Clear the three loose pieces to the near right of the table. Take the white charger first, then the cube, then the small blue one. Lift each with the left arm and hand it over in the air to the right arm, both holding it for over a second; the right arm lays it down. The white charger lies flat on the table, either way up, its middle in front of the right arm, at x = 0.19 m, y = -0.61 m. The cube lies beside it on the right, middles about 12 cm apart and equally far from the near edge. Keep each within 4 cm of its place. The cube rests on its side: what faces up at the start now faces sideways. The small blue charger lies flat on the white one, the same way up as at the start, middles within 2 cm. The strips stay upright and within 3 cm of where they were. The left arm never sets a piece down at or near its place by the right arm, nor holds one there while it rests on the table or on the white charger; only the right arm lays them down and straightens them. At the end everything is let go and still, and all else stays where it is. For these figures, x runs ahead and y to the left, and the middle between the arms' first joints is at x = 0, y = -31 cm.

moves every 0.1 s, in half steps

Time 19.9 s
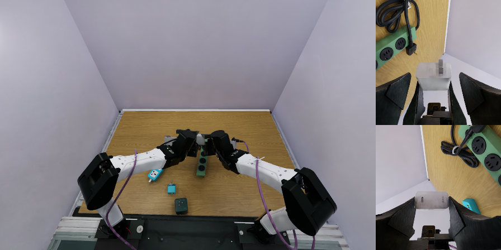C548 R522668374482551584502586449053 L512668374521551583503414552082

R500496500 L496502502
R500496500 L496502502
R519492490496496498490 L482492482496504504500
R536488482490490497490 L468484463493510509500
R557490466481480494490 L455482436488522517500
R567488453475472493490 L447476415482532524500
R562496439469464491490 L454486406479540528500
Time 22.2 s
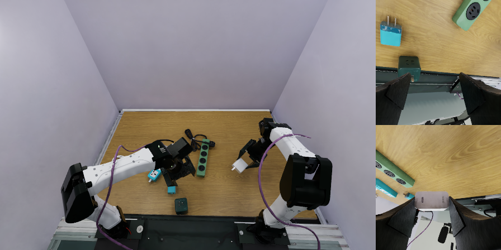C548 R570683346471595505568525431053 L497678324519596522590474536082

R551546410451462493490 L475536414471544533500
R536532420459470496490 L476526430476534525500
R530526426464474498490 L477520440478528522500
R523522433466478498490 L478516448480524518500
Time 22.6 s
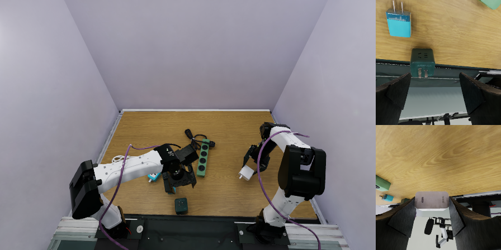C548 R577690341476597490579513440053 L496683316511599511596487523082

R521522435466482500490 L481518450482522520500
R517522438466484500490 L481516452482522518500
R510510443470490501490 L484508462485516514500
R504506443472492503490 L482504466487512511500
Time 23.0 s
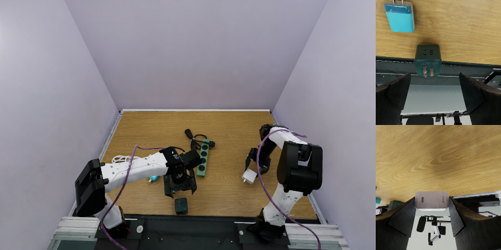C548 R581694339480596483583508445053 L495686312506600506599493515082

R502504443472494503490 L483504470487510511500
R502506443470494503490 L482506468487510511500
R502508441470494503490 L482508466485512514500
R502508441470494505490 L482508466485512514500
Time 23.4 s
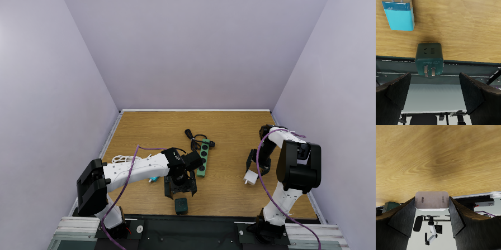C548 R582696338482596480585505448053 L495687310504600505599496512082

R502506441470496505490 L480508466485510514500
R500504442472498505490 L483504470487508511500
R494500444472498505490 L483500474489506509500
R490498447474500505490 L484498478491504509500
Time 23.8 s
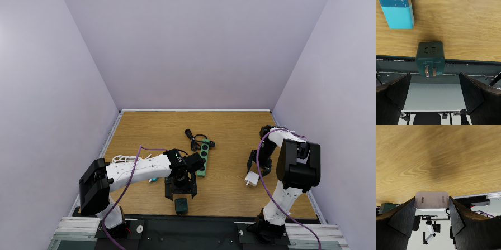C548 R584697337483596478586503449053 L495688309502600503600497509082

R488496447475500507490 L484498480491504509500
R488496447475500507490 L484498480491504509500
R488496447475500507490 L484498480491502509500
R488496449477500507490 L486496481491502507500
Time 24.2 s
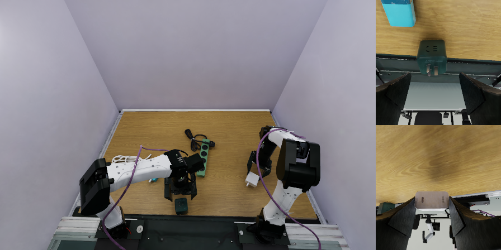C548 R584698335483595475586502449053 L494688307500600501600500508082

R489492455479502506490 L491496487494502505500
R493490469484502504490 L495496494
R494492483490502503490
R497494492 L502496502
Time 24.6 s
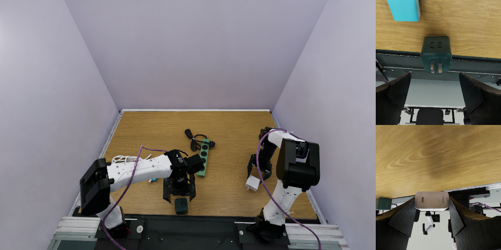C548 R583697331481593468586500449053 L492688306498600499600502507082

L502498502
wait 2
R500502504
R500500504
R500500504
R500502504
R500502504
R500502504
R500502504
R500518504 L500522500500498500500
R500530504 L500538500
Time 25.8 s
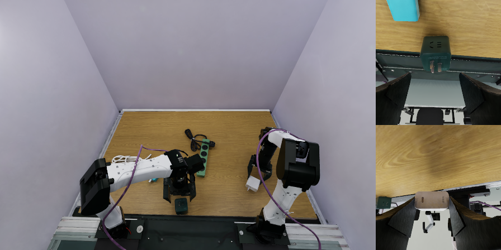C548 R583697330481592467586499449053 L493688306499600499600501507082

R500534502 L500544500
R500536500502500500490 L498550498498496502500
R500532502 L500548500
R502530504 L500546500
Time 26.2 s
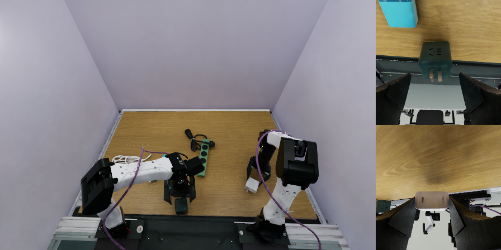C548 R583701330481592467586499449053 L493693306499600499600501507082

R502528504 L500544498498494502500
R502522502 L500534500
R500520502 L500532498500494500500
R500518500 L498532498
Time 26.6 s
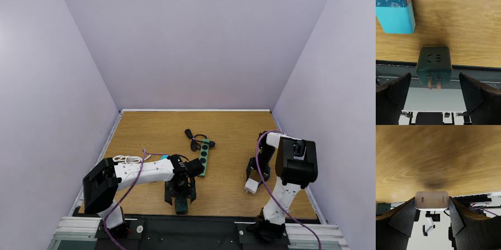C548 R583704330481593467586500449053 L493697306499600499600501508082

R500520500 L496534496498494502500
R500522498 L496534496498494502500
R500518500 L498528498498494502500
R500512500 L496524496
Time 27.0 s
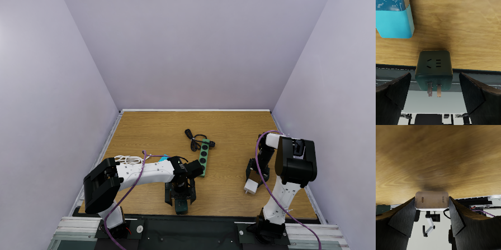C548 R583706330481593467586500449053 L493699306500600500600500508082

R500508500 L496518496
R500506500 L494516497
R500506500 L493516495498496504500
R500506498 L491516495498496504500
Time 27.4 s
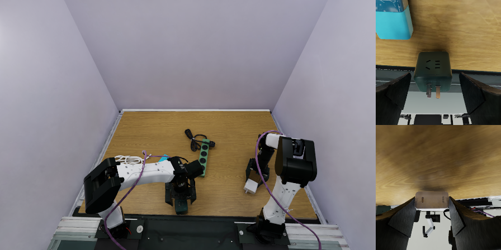C548 R583706330481593468586500449053 L493700306500600500600500509082

R500504498 L493514495
L496510498
L500504500
hold
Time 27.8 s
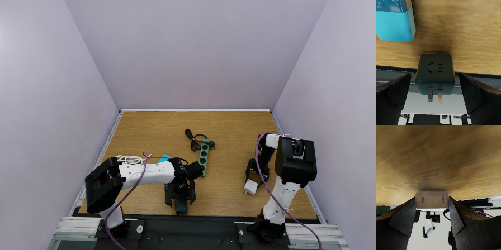C548 R583707330481593468586500449053 L493701306499600499599502511082

hold
hold
hold
R500500500502500500530 L498500500500500500462
R500500500502500500530 L498500500500500500462
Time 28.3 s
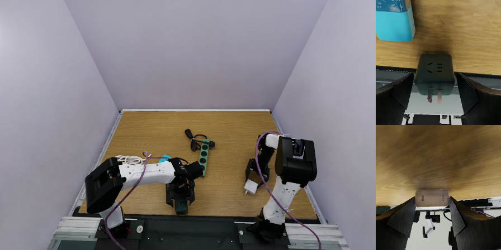C548 R583707330481593468586500449068 L493701306499600499599501511065

R500500500502500500526 L498500500500500500472
L498500500500500500488
R500498504 L498500500500500500488
R500498504 L498500500500500500488
R500498504
R500476504506502503500 L498472500501496494490
R500452504509506507500 L500446502503492488490
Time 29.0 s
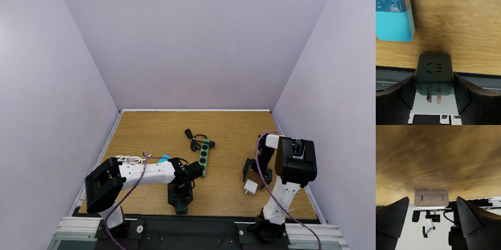C548 R583707330481593468586500448082 L493701306499600499599501511058

R489420511516512514500 L503414514505484475490
R478396516520518522500 L513386529508476463490
R459392527523520530500 L519386546507470455490
R446396536526522533500 L525398564507466453490
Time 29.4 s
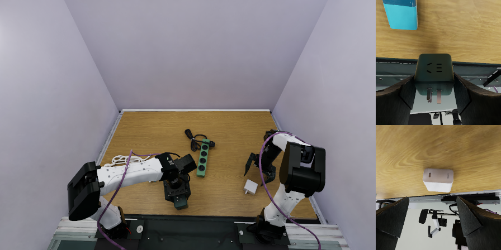C548 R581695332471594480581513442082 L492690309512599504597487520058

R432412541524524536500 L534418575507468451490
R425422546524528538500 L545426584508470447490
R419430553526530537500 L556432593512470442490
R418434559528530537500 L557436599516470440490
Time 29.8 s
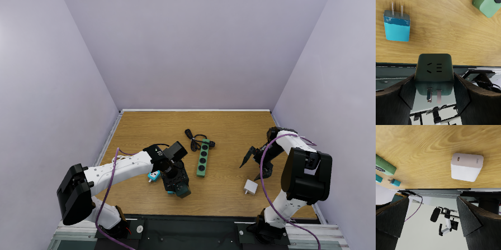C548 R573686337456590495569530435082 L494684320528596510589471536058

R413440566532528537500 L557440600516470440490
R411446566532528539500 L555442603518470440490
R411450566530528539500 L558438606517470438490
R411448570531530541500 L560434610521472435490
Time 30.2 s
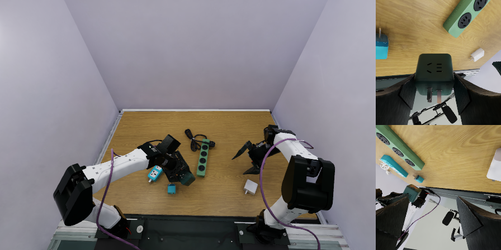C548 R562680343444582512555547431082 L498682333543588520574453548058

R413446574535530541500 L560430612521472435490
R414442576535530541500 L561428614523472435490
R416438577537530540500 L561426616523472435490
R416434581538530540500 L559430616521470435490
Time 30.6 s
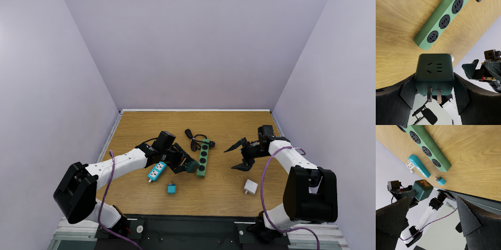C548 R550676350436571529537562431082 L503679346557575533553436555058

R416432583538528540500 L555430619521470435490
R422430581538526538500 L550424613524472439490
R441434571536520532500 L544424594523480447490
R451436564533518529500 L539420582525482451490
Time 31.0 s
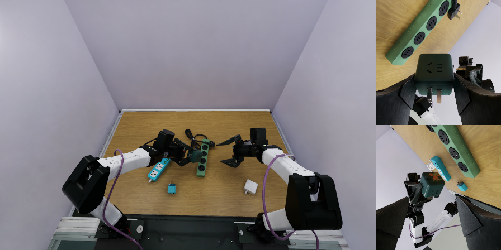C548 R541673357431558544519573434082 L508678359564563544532426559058

R460438557531516523500 L534422573523486455490
R461442548530514521500 L529428567522486459490
R464446542528512517500 L523434564520488464490
R476454535524510514500 L518436552521492470490
